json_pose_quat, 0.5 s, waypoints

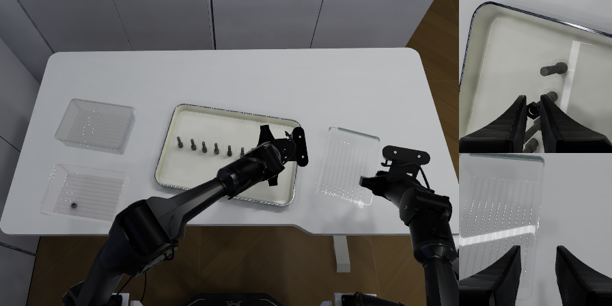R 279 -356 121, 56 -12 -82, -21 -98 0, 29. L 373 -102 69, 50 -16 -85, -87 -15 -48, 12. Camera -14 -14 869, 44 2 -90, 1 -100 -2
{"right": {"position": [0.279, -0.356, 0.121], "rotation": [0.031, 0.949, -0.099, 0.297], "gripper": 0.029}, "left": {"position": [0.373, -0.102, 0.069], "rotation": [0.112, -0.718, 0.641, -0.246], "gripper": 0.012}}

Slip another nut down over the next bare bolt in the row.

{"right": {"position": [0.279, -0.355, 0.121], "rotation": [0.032, 0.949, -0.100, 0.297], "gripper": 0.030}, "left": {"position": [0.377, -0.098, 0.068], "rotation": [0.097, -0.752, 0.604, -0.246], "gripper": 0.000}}
